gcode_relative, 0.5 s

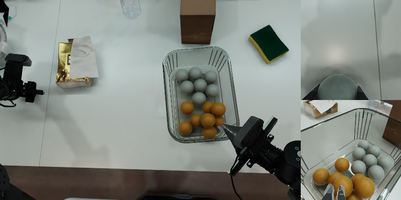R 268 -113 135, 60 71 -37, 77 -64 2, 6. L 390 463 28, 26 -4 -97, -13 -99 1, 33. Camera 150 9 845, 25 9 -96, 3 -100 -8

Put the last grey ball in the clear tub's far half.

T1 G91 G1 X0.6 Y-0.6 Z-0.8 A0.0 B-0.1 C-0.1 S5.8
T2 G91 G1 X7.8 Y-82.0 Z66.1 A2.7 B-2.7 C-9.5 S22.7
